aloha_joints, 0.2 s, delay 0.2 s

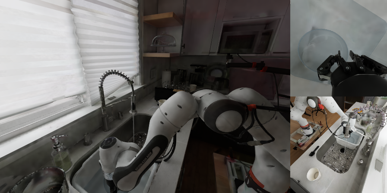R joints 19 47 3 -93 -5 141 1, 633 253 -152, 0 -1 -100, -39 92 0, 40. Camera 328 534 548, 40 -84 -36, -90 -43 0
[0.332, 0.814, 0.049, -1.623, -0.085, 2.457, 0.019, 0.47]

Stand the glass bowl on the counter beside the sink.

[0.326, 0.814, 0.057, -1.627, -0.080, 2.460, 0.017, 0.48]
